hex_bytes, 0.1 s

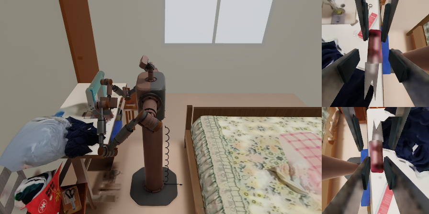R -448 1050 1500, -5 82 -57, -100 -1 7, 22. L -450 1052 1457, 1 82 57, 100 -1 -1, 51. Camera 1930, 0 54 84, 100 0 0

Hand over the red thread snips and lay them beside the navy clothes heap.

7F77FE803800800800FFF8008008008008008005D7
